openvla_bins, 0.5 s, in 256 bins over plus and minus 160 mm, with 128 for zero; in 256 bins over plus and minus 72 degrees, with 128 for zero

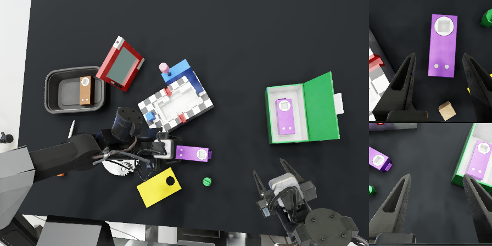R 183 99 519, -20 -66 72, 89 -43 -15, 55. L -20 73 665, 82 9 57, -4 99 -10, 49. Camera 730, -22 -11 -97

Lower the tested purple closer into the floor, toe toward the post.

128 128 128 128 128 128 153 142 134 143 128 128 130 131
